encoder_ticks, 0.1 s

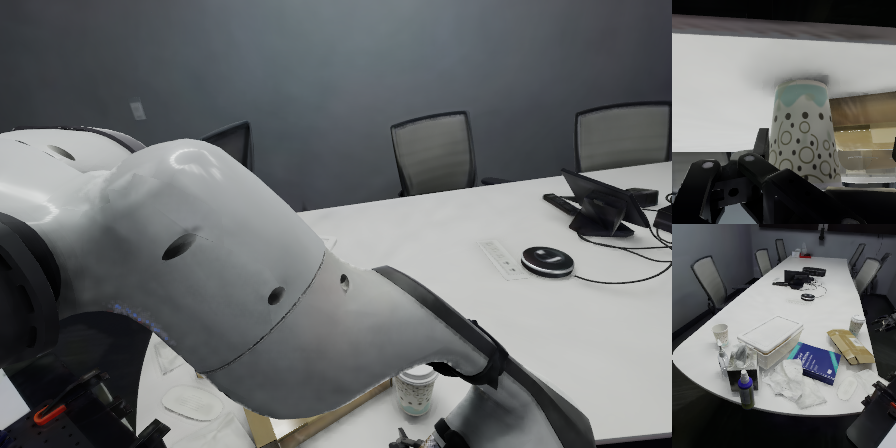R joints -57 66 -5 -81 65 110 -146, 460 -436 75, 63 54 -57, -64 77 2, 88. Camera 123 -544 644, 72 52 -46, 54 -84 -11
1401,2795,1990,1125,2793,3296,382,88

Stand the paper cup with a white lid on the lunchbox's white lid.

1396,2811,1994,1154,2798,3291,384,88
